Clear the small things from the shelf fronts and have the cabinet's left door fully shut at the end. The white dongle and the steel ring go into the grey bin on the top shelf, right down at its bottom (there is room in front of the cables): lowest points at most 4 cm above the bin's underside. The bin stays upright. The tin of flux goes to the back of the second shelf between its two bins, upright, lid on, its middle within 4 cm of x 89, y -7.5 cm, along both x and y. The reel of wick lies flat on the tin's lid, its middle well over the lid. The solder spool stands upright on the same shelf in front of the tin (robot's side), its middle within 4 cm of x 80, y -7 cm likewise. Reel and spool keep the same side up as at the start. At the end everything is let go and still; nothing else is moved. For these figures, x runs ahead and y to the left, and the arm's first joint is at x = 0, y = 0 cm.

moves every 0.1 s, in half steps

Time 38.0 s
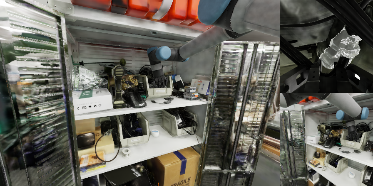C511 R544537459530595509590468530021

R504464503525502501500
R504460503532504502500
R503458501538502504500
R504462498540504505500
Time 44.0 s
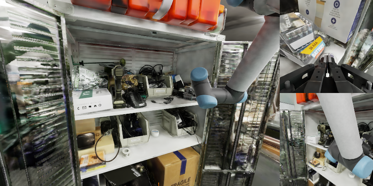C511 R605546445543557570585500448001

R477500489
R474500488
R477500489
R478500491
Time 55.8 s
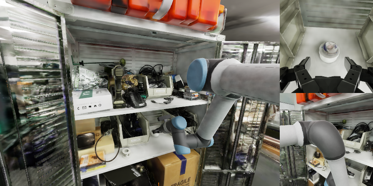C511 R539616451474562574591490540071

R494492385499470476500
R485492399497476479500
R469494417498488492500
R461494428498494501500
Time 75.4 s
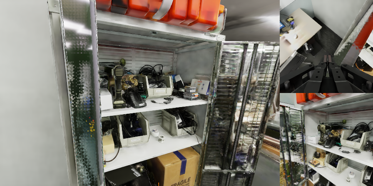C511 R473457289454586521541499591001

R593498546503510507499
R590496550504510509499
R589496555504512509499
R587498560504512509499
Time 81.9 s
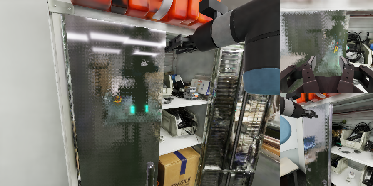C511 R531481369451514586587500550051

done
